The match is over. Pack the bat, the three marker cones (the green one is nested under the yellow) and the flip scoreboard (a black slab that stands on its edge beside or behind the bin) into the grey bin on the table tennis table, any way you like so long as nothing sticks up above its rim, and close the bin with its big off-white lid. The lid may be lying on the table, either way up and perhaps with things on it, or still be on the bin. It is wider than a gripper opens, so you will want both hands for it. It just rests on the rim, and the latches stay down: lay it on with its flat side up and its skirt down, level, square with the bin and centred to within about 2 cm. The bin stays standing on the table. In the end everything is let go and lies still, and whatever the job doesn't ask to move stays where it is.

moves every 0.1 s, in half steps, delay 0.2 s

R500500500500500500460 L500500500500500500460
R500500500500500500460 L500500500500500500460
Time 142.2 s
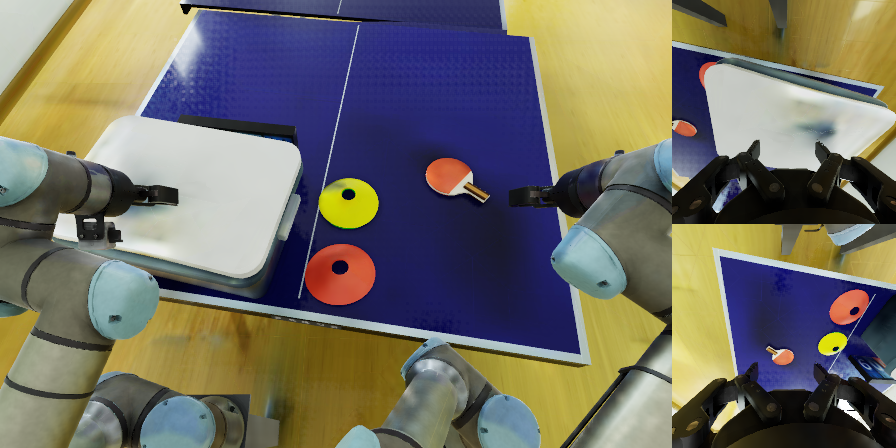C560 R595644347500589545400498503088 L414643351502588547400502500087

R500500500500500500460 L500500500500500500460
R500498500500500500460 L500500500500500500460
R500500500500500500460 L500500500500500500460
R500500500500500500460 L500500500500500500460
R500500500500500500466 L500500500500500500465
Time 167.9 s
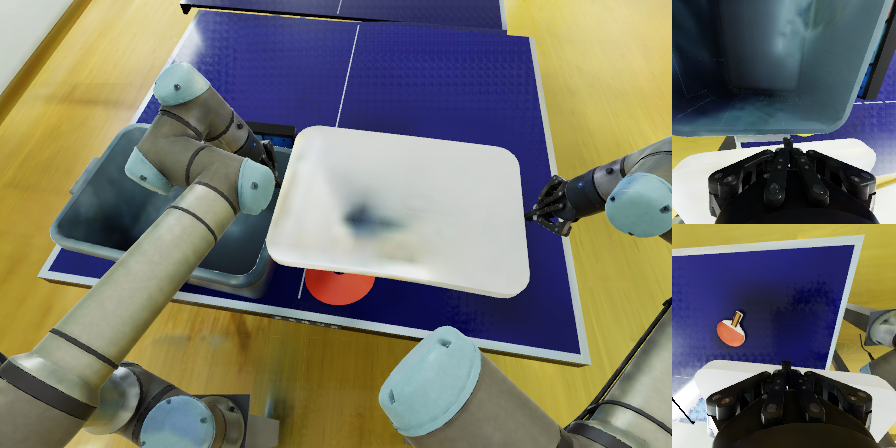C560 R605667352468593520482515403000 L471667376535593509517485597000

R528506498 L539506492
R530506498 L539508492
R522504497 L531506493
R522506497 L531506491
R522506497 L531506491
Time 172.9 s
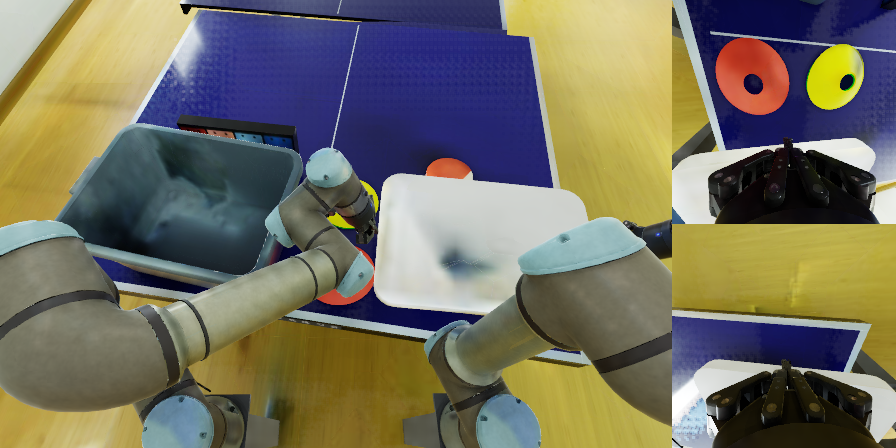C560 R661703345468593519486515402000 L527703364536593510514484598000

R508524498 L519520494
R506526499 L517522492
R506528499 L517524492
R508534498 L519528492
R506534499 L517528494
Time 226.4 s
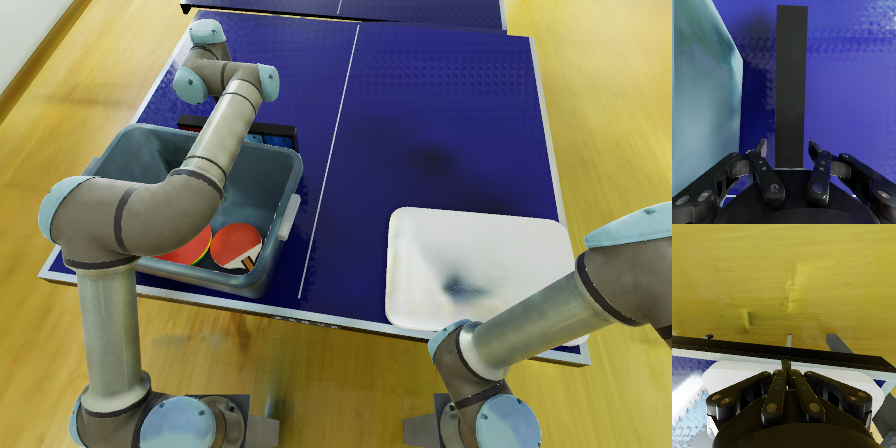C560 R675735343465592516487513402001 L429703452500600500518500598069

L500500500500500500460
L500498498500500500462
L500498500500500500462
L500500500500500500462
L501464496504500499490
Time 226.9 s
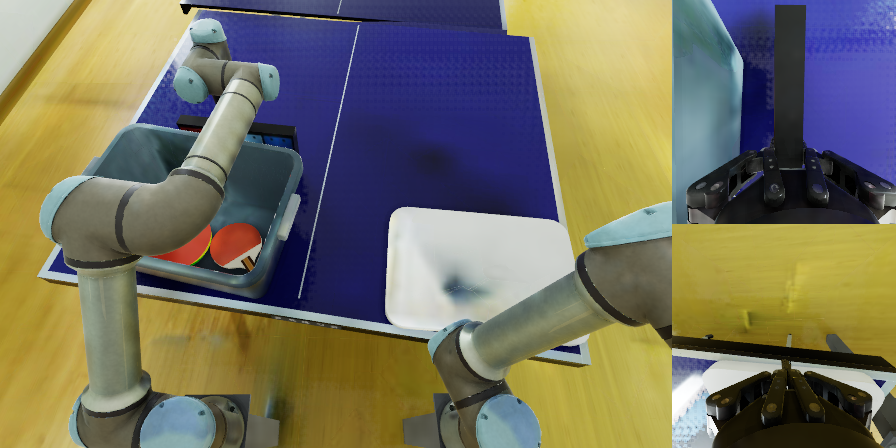C560 R675735343465592516487513402001 L429703451500600499518501598037

L505374476510504498490
L509260445522506495490
L508306453518506496490
L505278427521506493490
L501266402521508493490
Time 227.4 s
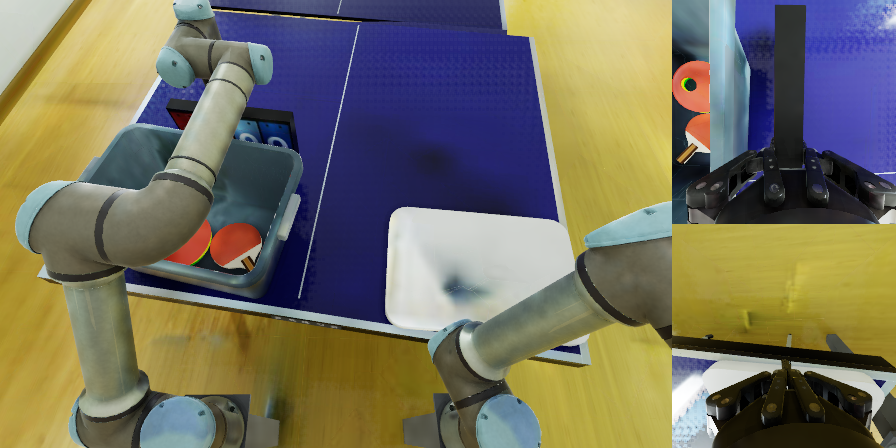C560 R675735343465592516487513402001 L430672445502600509521490597037

L501288410519506494490
L498330416516506497490
L498396441510502498490
L499408449510502498490
L501474485
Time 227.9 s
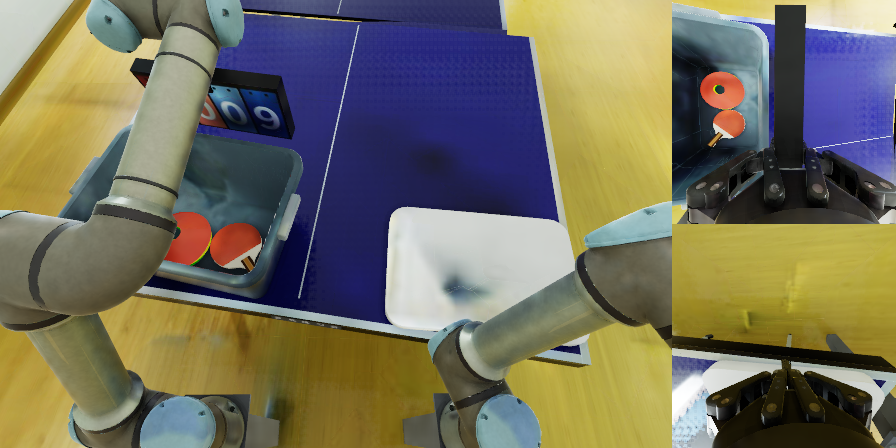C560 R675735343465592516487513402001 L430637429506598520524480595037

hold
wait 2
L486506462494500501490
L455522377481498506490
L427540295470498511490
L431540302472498510490
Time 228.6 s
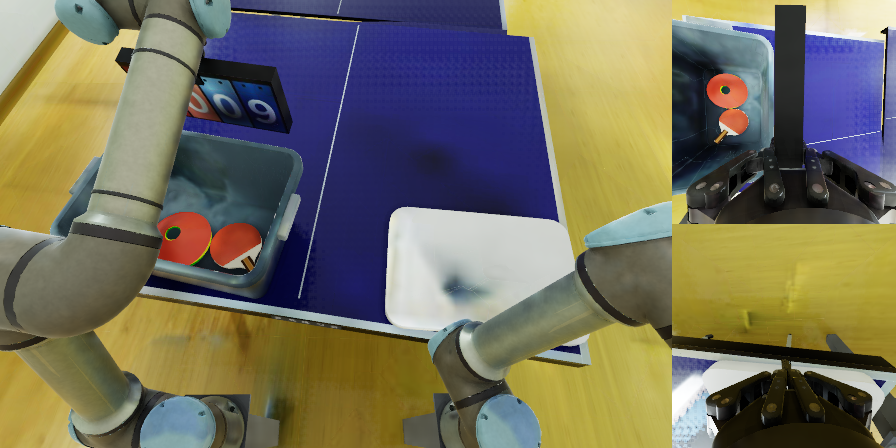C560 R675735343465592516487513402001 L428630421506598520524479595037

L462522390485500505490
L487506470
hold
hold
hold
